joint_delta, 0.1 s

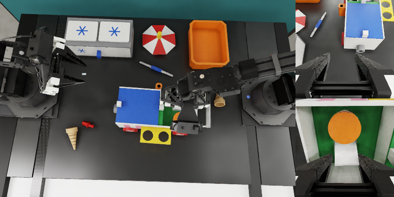R joints 8 7 17 1 67 -80, -50 -102 101, -2 1 -100, 5 100 1, 45. L joints 0 -53 56 0 34 0, 1 206 231, 0 -81 -59, -100 0 0, 43. Camera -219 13 791, 26 0 -97, 3 -100 1

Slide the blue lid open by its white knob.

R500492479499525500499 L479571430517582478490
